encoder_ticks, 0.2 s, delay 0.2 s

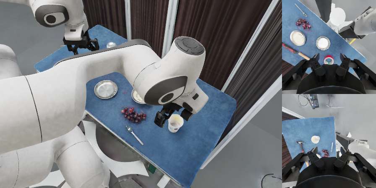R joints -7 -40 -12 -150 -8 109 30, 314 -373 328, -1 1 -100, -100 -2 1, 85. L joints -18 -37 -1 -156 -1 118 73, 317 143 276, -1 0 -100, -69 72 1, 76. Camera 3 -529 942, 42 40 -82, 70 -72 1
1964,1594,1910,346,1957,3289,2391,85,1848,1622,2036,268,2038,3396,2882,76

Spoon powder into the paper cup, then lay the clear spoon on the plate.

1928,1650,1826,423,1913,3272,2289,85,1712,1733,2001,288,2015,3489,3057,69
